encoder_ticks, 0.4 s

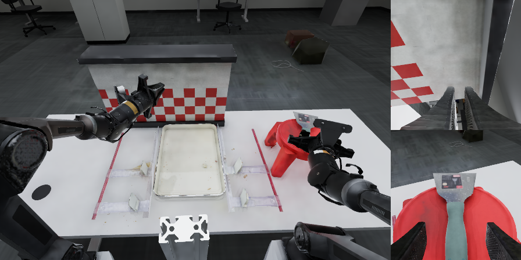R joints -10 60 -11 28 -28 -22, 274 -396 204, 85 -38 -36, -41 -91 1, 54. L joints -15 96 -51 27 -47 -108, 450 88 289, 82 -57 1, -8 -10 99, 9. Camera -121 -4 637, 72 -4 -70, -5 -100 -1
1935,2731,1921,2362,1724,1803,54,1875,3137,1464,2357,1515,818,9

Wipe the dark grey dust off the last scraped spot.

1934,2723,1920,2366,1733,1797,54,1875,3137,1464,2357,1515,818,9
